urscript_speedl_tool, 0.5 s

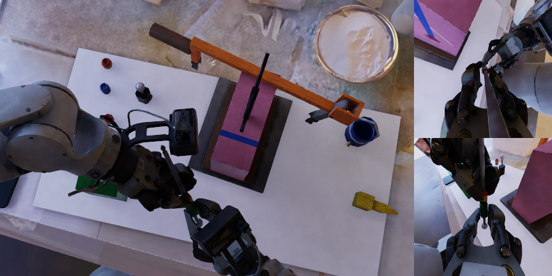R -24 791 38, -68 31 67, 73 19 65, 17. L -36 755 57, 70 64 -31, 7 -49 -87, 14. Camera 864, 0 98 20, 100 0 0

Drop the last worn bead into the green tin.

speedl(in_tool([0.002, 0.000, 0.000, 0.00, 0.00, 0.00]), a=5) # right
rq_move(255) # right
speedl(in_tool([0.043, 0.000, -0.070, 0.00, 0.00, 0.00]), a=5) # left
rq_move(255) # left
